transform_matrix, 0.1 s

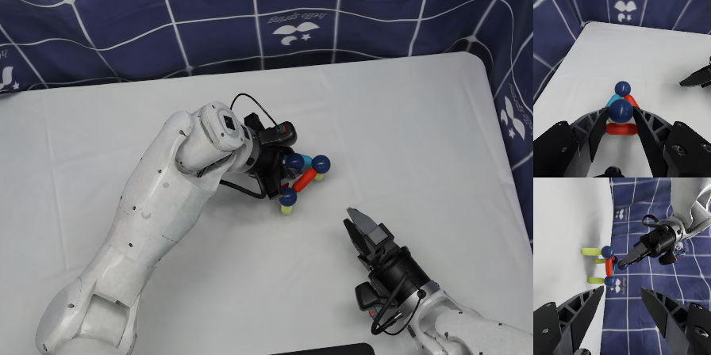R 346 -141 114, 86 50 -8, 6 4 100, 56. L 459 -47 108, 11 -57 -81, -98 -18 0, 34. Camera 19 42 1229, 35 -4 -94, -11 -99 0
right matrix: -0.505 0.064 0.861 0.346 0.863 0.041 0.503 -0.141 -0.003 0.997 -0.076 0.114; gripper: 0.056
left matrix: 0.146 -0.983 0.109 0.459 -0.801 -0.182 -0.570 -0.047 0.580 -0.004 -0.814 0.108; gripper: 0.034

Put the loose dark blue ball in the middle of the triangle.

right matrix: -0.505 0.064 0.861 0.346 0.863 0.042 0.503 -0.141 -0.004 0.997 -0.076 0.114
left matrix: 0.145 -0.984 0.105 0.456 -0.802 -0.179 -0.569 -0.049 0.579 -0.001 -0.815 0.101; gripper: 0.028
